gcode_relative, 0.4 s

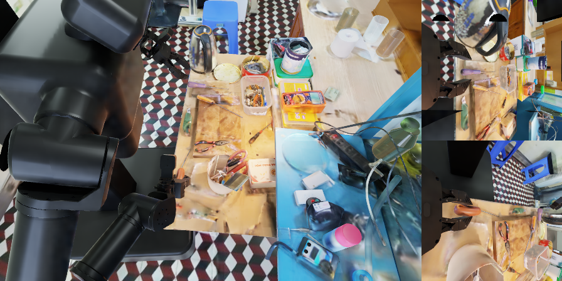R 114 -35 19, 4 58 -82, 100 -8 -1, 37. L 134 475 114, 70 -7 -71, -11 -99 0, 62. Camera 230 -412 929, 1 52 -85, 100 -2 0

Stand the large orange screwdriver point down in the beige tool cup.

T1 G91 G1 X6.3 Y-0.5 Z29.0 A-1.2 B-2.2 C5.4 S12.8
T2 G91 G1 X0.0 Y0.0 Z0.0 A0.0 B0.0 C0.0 S63.2
